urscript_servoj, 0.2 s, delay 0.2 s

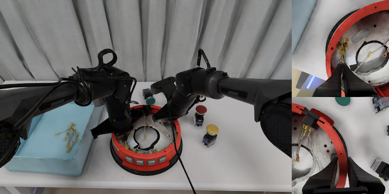R joints 24 124 -89 -1 41 -5, 452 -101 62, 32 12 -94, 47 -88 5, 18. L joints -35 122 -96 1 65 -66, 360 51 79, 8 0 -100, 48 -88 4, 2. Camera -2 -16 552, 75 0 -66, -1 -100 -1
servoj([0.4181, 2.1645, -1.5618, -0.0167, 0.7223, -0.0833]) # right
rq_move(211) # right
servoj([-0.6160, 2.1320, -1.6684, 0.0252, 1.1429, -1.1436]) # left
rq_move(251) # left

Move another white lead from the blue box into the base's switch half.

servoj([0.4124, 2.1718, -1.5613, -0.0088, 0.7356, -0.0684]) # right
rq_move(223) # right
servoj([-0.6151, 2.1418, -1.6333, 0.0410, 1.1000, -1.1437]) # left
rq_move(255) # left
